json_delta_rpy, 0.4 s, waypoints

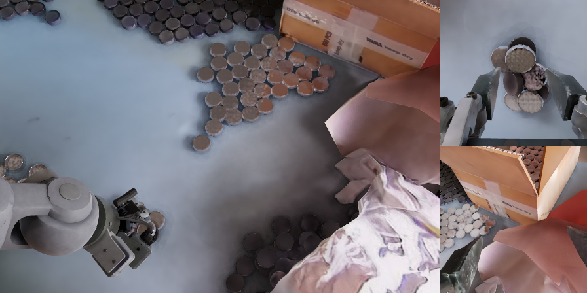R 541 -321 294, 78 25 -57, 28 -96 -3, 88. L 307 191 60, 20 -17 -96, -74 62 -26, 47. Camera 102 13 977, 39 5 -92, 13 -99 0

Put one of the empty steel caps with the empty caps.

{"left": {"position": {"x": 6.7, "y": -7.1, "z": -27.5}, "rotation": {"roll": 0.5, "pitch": 1.1, "yaw": 0.0}}}
